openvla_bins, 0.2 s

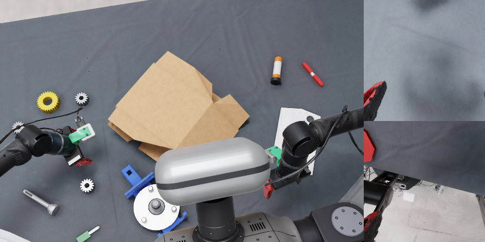R 278 187 1143, 2 62 78, 90 -34 26, 98. L -303 83 1279, 32 13 94, 48 83 -28, 95. Camera 1287, 0 -37 -93

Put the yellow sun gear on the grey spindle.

128 128 128 128 128 128 255 99 98 142 131 115 82 248
